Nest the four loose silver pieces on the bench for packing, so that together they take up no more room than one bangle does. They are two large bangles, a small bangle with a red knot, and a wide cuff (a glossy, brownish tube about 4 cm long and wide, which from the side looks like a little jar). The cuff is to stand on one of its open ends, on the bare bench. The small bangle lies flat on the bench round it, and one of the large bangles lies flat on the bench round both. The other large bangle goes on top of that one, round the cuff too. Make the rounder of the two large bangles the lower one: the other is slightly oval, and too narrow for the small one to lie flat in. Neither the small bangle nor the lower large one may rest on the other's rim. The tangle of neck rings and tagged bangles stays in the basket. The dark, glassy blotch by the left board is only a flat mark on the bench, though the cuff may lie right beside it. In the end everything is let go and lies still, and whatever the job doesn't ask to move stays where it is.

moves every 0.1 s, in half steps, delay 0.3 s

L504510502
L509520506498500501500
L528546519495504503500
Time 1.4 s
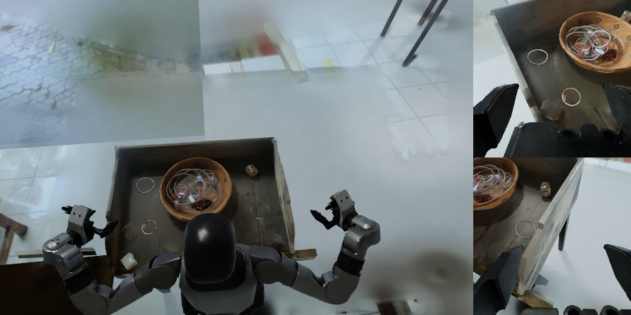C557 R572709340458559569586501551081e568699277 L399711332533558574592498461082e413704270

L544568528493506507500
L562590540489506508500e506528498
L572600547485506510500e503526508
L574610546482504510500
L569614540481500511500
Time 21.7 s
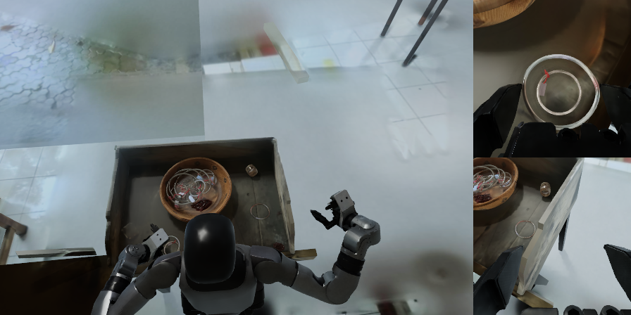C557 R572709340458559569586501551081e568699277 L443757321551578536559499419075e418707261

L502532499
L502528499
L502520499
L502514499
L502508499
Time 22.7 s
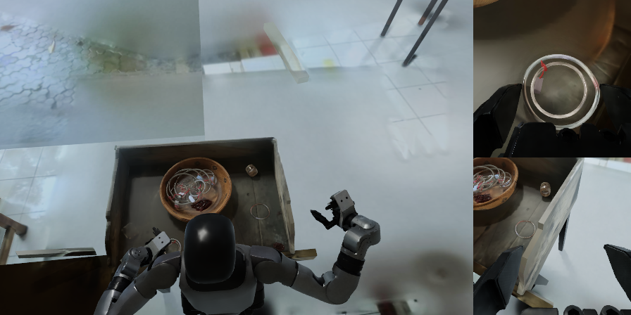C557 R572709340458559569586501551081e568699277 L443764321551578536559499419075e418710262

L504502502
L504502502
L501504502
L500506500
L500504500501500502514
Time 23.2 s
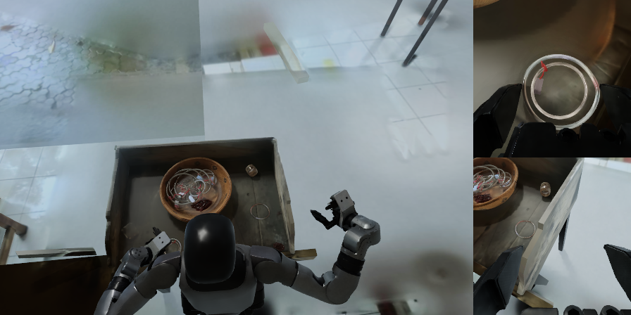C557 R572709340458559569586501551081e568699277 L444764321551578536559500419075e418711262

L500502500501500502506
L500500500500500500505
hold
hold
hold
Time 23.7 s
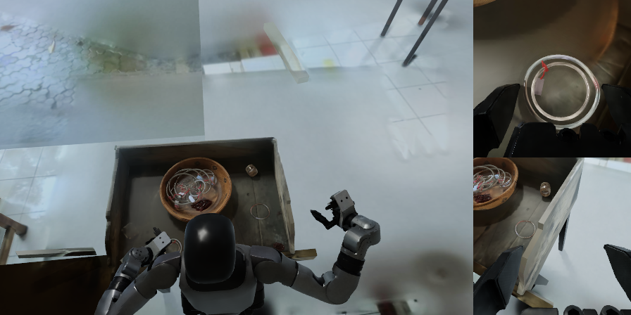C557 R572709340458559569586501551081e568699277 L443765321550578537559500419080e418711262

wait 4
L500496500
L500494500
L501486502
L503480501
L508476502498504494500
L512476504498506490500
L532462507491514477500
L550446509488520465500
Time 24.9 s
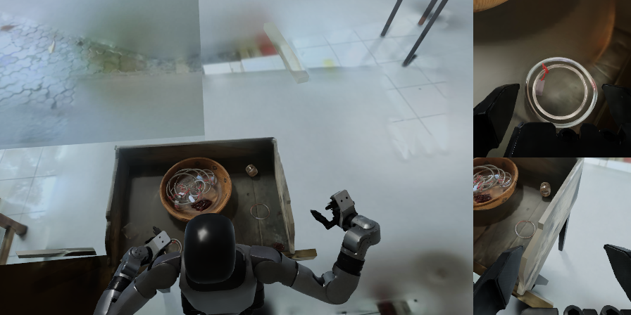C557 R572709340458559569586501551081e568699277 L444762321551578536558500419080e418710264

L576430511481528452500
L590422510478530444500
L597428510478528447500
L598438508477526450500
L595454510481522459500
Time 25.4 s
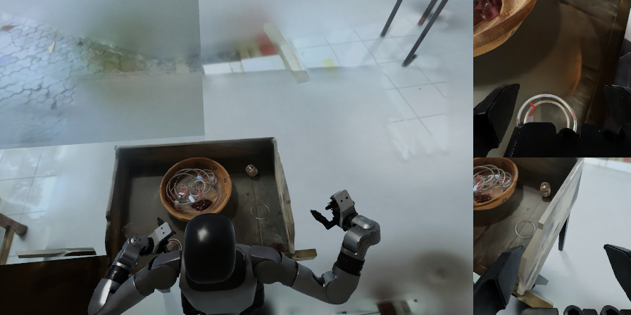C557 R572709340458559569586501551081e568699277 L456750325575564519539480410080e414711273

L591466512483518465500
L595480517487514475500
L599490524489512481500
L609506534494510492500
L616520544500508500500
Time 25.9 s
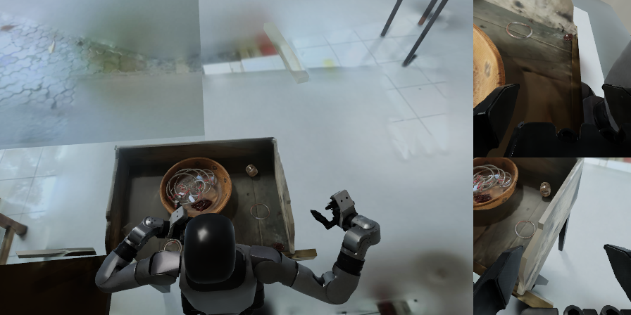C557 R572709340458559569586501551081e568699277 L480738331593537499513466407080e416721296

L618540554510504515500
L612558566517498527500
L606570572522494536500
L601578576526492541500
L589576572527492542500
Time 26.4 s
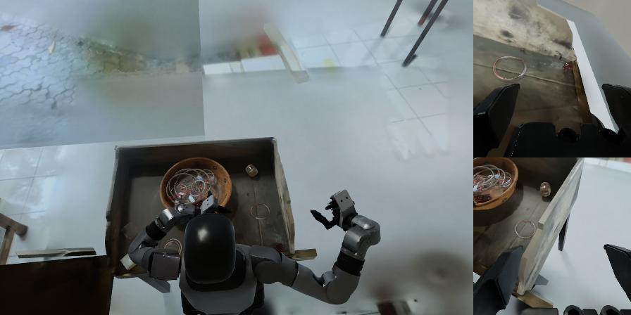C557 R572709340458559569586501551081e568699277 L508742342592540497508473404080e433730317

L577572568527490542500
L555558554522490536500
L541546545521492530500
L524528532516496520500
L519512523515498514500
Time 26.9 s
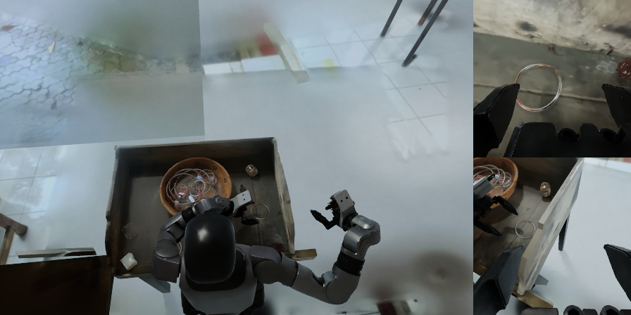C557 R572709340458559569586501551081e568699277 L526757354577563509518491402080e452730329

L509500516510498508500
L508492511507500503500
L506488508507500500500
L507486507507502500500
L509484506507502500500
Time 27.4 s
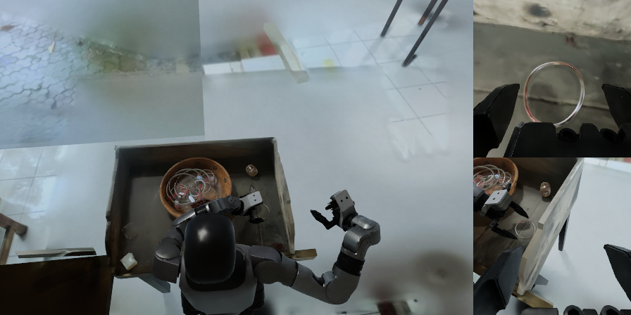C557 R572709340458559569586501551081e568699277 L528761357571569513521497402080e459728330

L509486506506502498500
L505490504
L502494503
L502494503
L502494503
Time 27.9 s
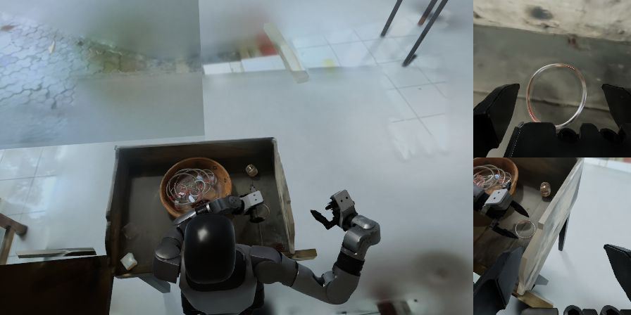C557 R572709340458559569586501551081e568699277 L528760358571569514520499402080e459728330

L501498502
hold
hold
hold
hold
